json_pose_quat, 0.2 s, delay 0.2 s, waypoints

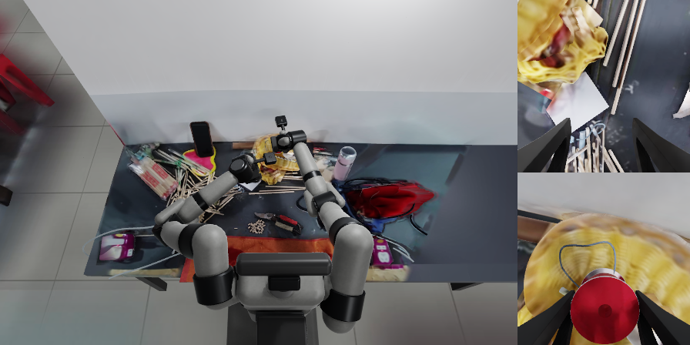R 638 -38 100, 51 19 -84, 23 -97 -9, 48. L 466 67 133, 14 -26 -96, -96 -27 -7, 49. Camera -145 35 1221, 50 1 -87, -1 -100 -2
{"right": {"position": [0.638, -0.038, 0.100], "rotation": [0.073, -0.954, -0.099, -0.274], "gripper": 0.048}, "left": {"position": [0.466, 0.067, 0.133], "rotation": [0.060, 0.784, -0.603, 0.134], "gripper": 0.049}}

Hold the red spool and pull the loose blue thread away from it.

{"right": {"position": [0.643, -0.033, 0.081], "rotation": [0.076, -0.954, -0.102, -0.273], "gripper": 0.037}, "left": {"position": [0.421, 0.037, 0.128], "rotation": [0.026, 0.688, -0.719, 0.089], "gripper": 0.056}}
